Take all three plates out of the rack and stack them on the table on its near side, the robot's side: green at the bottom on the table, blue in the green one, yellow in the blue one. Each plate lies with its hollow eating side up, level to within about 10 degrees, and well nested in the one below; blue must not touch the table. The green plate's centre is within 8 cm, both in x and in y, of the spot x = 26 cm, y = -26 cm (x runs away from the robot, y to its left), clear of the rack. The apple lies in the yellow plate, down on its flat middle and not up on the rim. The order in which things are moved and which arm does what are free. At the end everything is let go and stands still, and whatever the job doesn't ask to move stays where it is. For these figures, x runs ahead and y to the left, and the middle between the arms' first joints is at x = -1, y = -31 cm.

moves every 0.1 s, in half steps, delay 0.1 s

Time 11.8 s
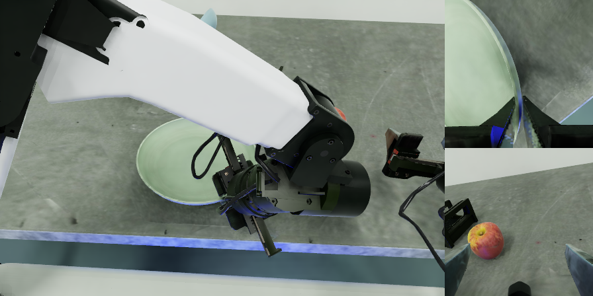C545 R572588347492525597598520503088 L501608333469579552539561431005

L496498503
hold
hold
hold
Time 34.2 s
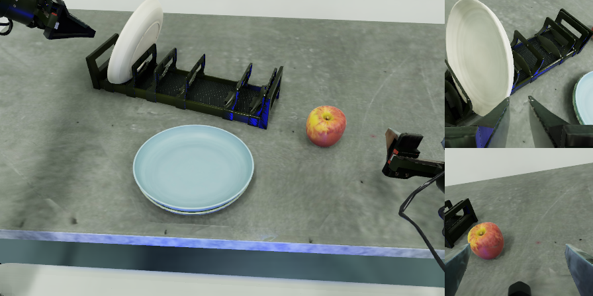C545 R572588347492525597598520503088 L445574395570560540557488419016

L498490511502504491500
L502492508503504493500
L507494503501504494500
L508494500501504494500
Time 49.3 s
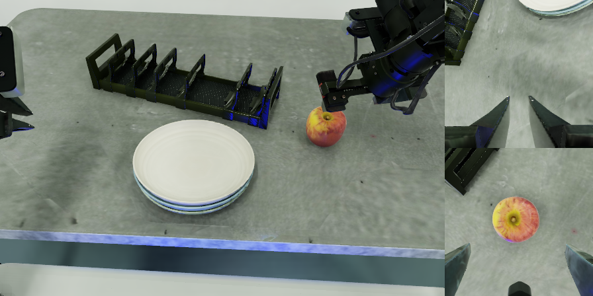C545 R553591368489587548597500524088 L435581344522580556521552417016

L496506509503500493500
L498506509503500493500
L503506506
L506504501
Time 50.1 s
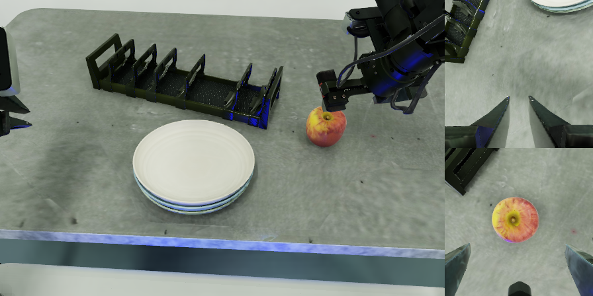C545 R553591368489587548597500524088 L434582346523578558523553418016

L504502497
hold
hold
hold
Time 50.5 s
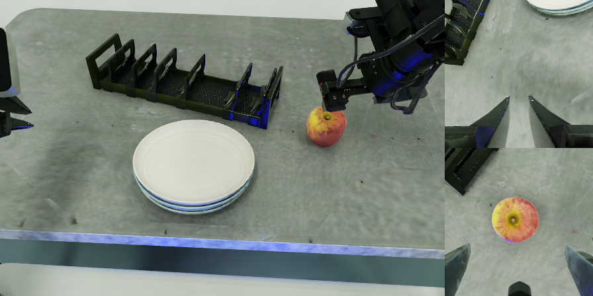C545 R553591368489587548597500524088 L434582346524578557523553418016

R496526511
R492552522
R491564526
R491558528
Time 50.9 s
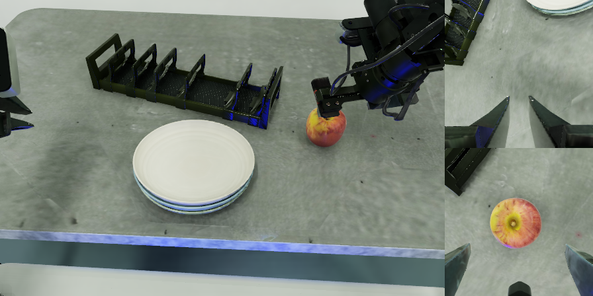C545 R552599371489588546597499524088 L434582346524578557523553418016

R494532522
R496528519
R495530517
R495534517
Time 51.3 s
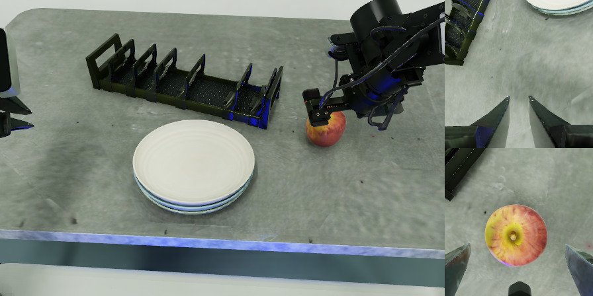C545 R551605375489587547597499523088 L434582346524578557523553418016

R498522509
R498516509
R497518507
R497520507
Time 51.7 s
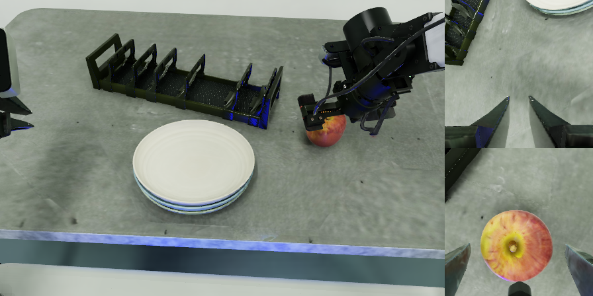C545 R551609377489587548597499523088 L434582346524578557523553418016

R499518506
R499518506
R499518506
R497516505
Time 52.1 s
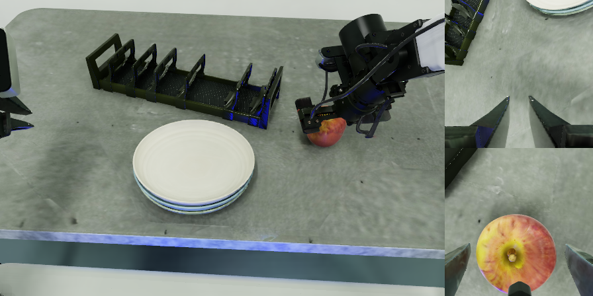C545 R551611379489587548597499523088 L434582346524578557523553418016

R498510502
R500506500
hold
hold
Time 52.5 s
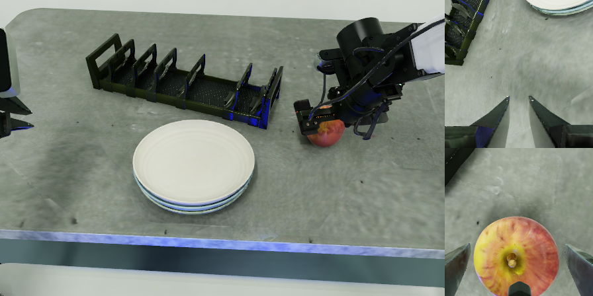C545 R550612379489587548597499523088 L434582346524578557523553418016

R500504498
R500504498
R500504498
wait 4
R500500498500500500460
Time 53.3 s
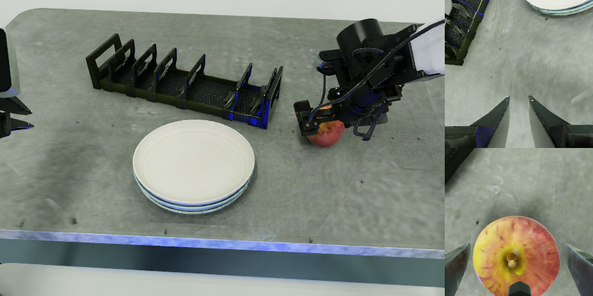C545 R550613379489587548597499523088 L434582346524578557523553418016

R500500498500500500460
R500500500500500500460
R500498500500500500460
R500498500500500500460
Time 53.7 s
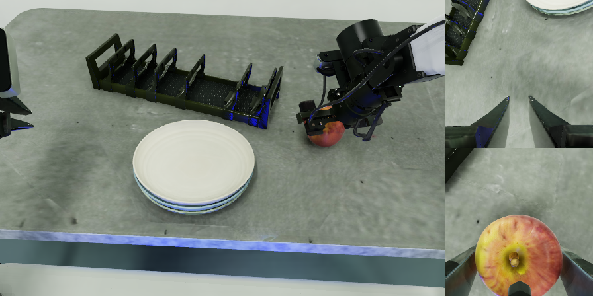C545 R550613379489587547597500524068 L434582346524578557523553418016

R500498500500500500460
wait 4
R469468488
R440436475
R423416468
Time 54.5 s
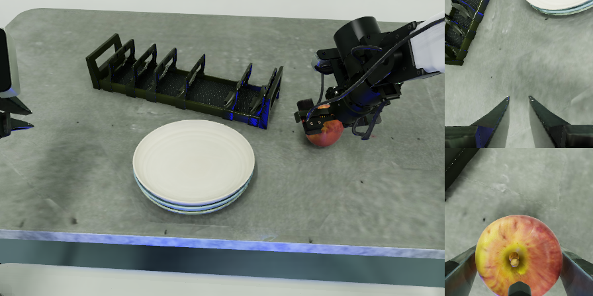C545 R544607376487587547597500526067 L434582346524578557523553418016

R428420465
R438446463498506498490
R443466466498506498490
R443476468498506498490
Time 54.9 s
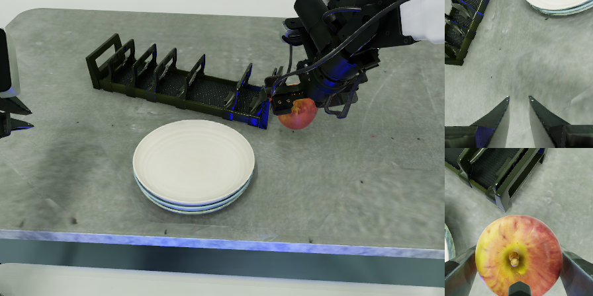C545 R530595370486587547596501526067 L434582346524578557523553418016

R466484482500506498490
R464494483500506498490
R453500479500506498490
R433498472
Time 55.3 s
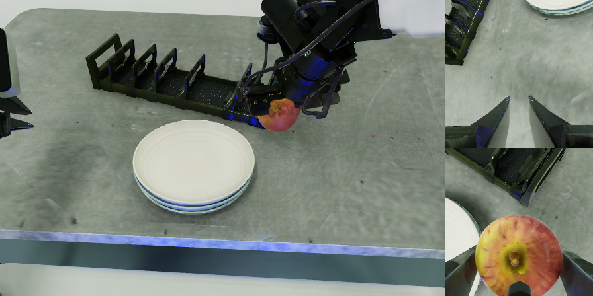C545 R520593365487588546597500526067 L434582346524578557523553418016

R456498484
R458498484502506498490
R449498479504506497490
R433498470
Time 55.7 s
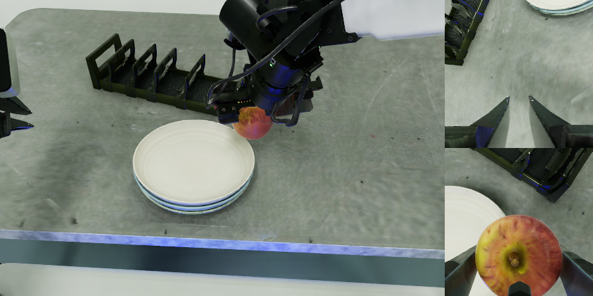C545 R509593361488588546597500526067 L434582346524578557523553418016

R458500484
R462508485502506498490
R458512484502506498490
R451514479
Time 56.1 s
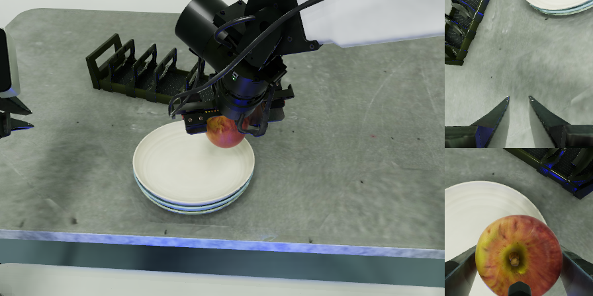C545 R499595356488588546597500525067 L434582346524578557523553418016

R467510488
R481514496504506497490
R487520498504504497490
R487520498
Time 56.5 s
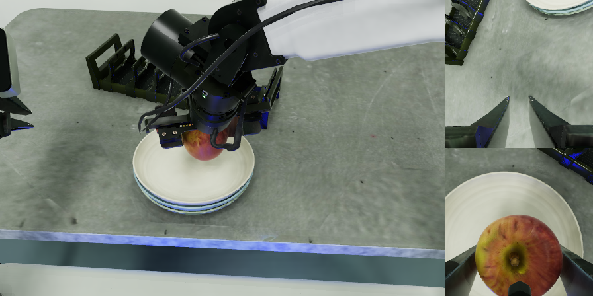C545 R494598353488588546597500525067 L434582346524578557523553418016

R488516500
R494516501
R496514501
R496514501
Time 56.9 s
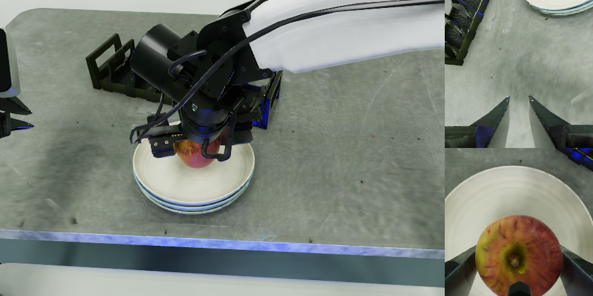C545 R491600352488588546597501525067 L434582346524578557523553418016

R496514501
R496514501
R501508504
R503504506
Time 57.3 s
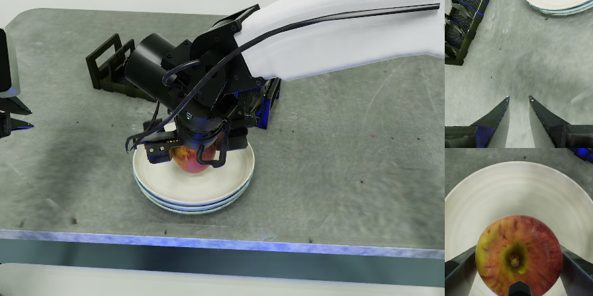C545 R490602351488588546597500525067 L434582346524578557523553418016

R505502505
R505502505
R505502505
R505502503
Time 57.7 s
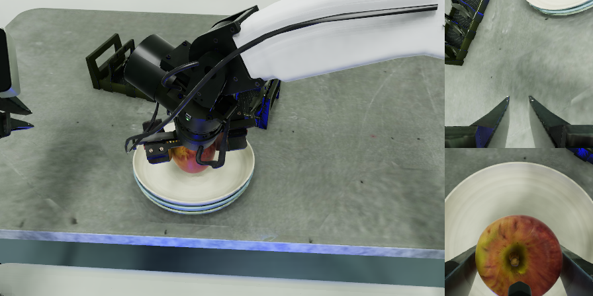C545 R490602352488588547597500524067 L434582346524578557523553418016

hold
hold
hold
hold
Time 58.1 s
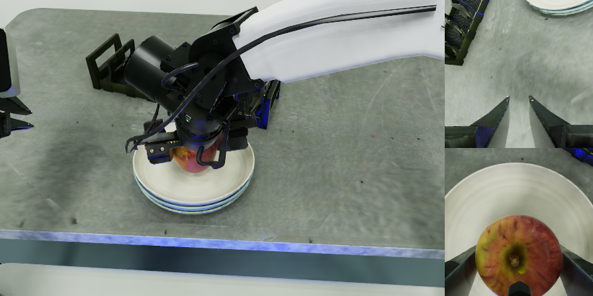C545 R490602352489587547597499524067 L434582346524578557523553418016

R500506500
R500512500
R500510500
R498510500
R498510500
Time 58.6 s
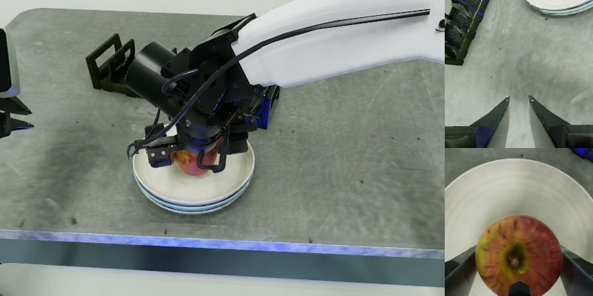C545 R490604352489587547597499524067 L434582346524578557523553418016

R500512500
R500510500
R498508500
R498510498
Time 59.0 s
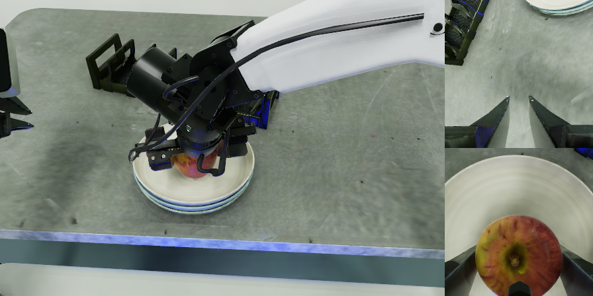C545 R490606352489587548597499524067 L434582346524578557523553418016

R500514498
R500500500500500500490
R500500500
hold
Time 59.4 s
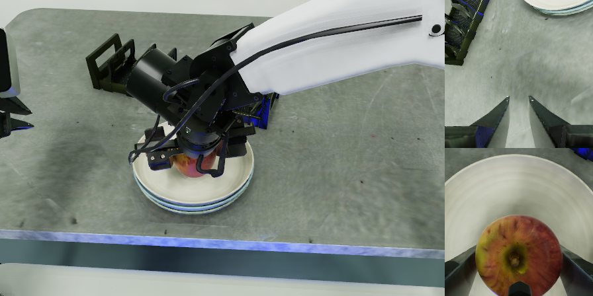C545 R490606353489586549597499523067 L434582346524578557523553418016

hold
R502500498500500500522
R501498496500500500521
R507460474500500500518
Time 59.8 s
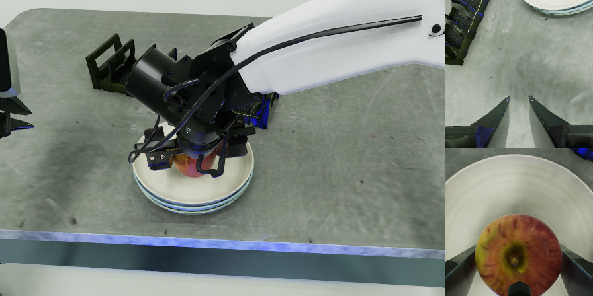C545 R490606353489587549597499523084 L434582346524578557523553418016

R512422455
R513398442
R515398442
R515440462
